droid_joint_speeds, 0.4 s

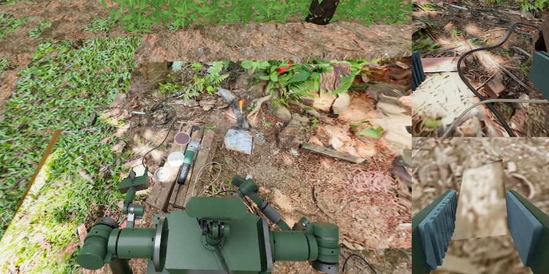R joints 120 -79 -137 -98 -11 98 69, 464 -243 -82, 59 -31 -74, -47 -88 -1, 39. L joints -64 -94 97 -129 12 35 -22, 468 408 13, 93 0 -37, 11 -96 27, 86. Camera -158 40 1267, 57 -1 -82, 1 -100 2

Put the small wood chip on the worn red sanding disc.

[0.14, -0.05, 0.05, -0.15, 0.12, 0.19, -0.25, 1.00, 0.00, 0.00, 0.00, 0.00, 0.00, 0.00, 0.00, 0.01]
